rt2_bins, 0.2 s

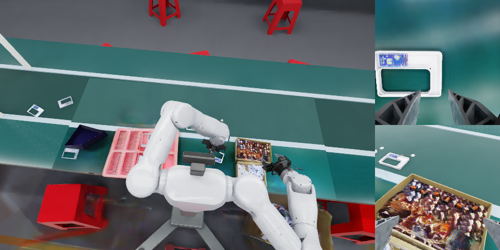R 254 -410 179, 75 28 -59, 36 -93 1, 82. L 304 -102 75, 0 1 -100, 25 97 0, 27. Camera -152 30 1266, 46 3 -89, 10 -99 2

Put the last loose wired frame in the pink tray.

0 128 128 128 128 128 128 2 131 128 120 128 127 127 170
